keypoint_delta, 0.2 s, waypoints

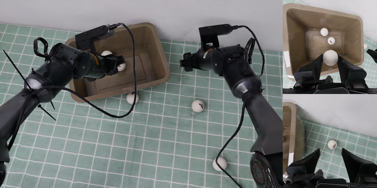R 173 668 390, -9 87 48, 99 1 16, 63. L -103 624 335, 20 90 39, 94 -28 18, 39. Camera 753, -1 93 38, 100 1 0

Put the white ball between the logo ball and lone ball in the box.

R504512504496499498505499500 L504494506497496508507496509
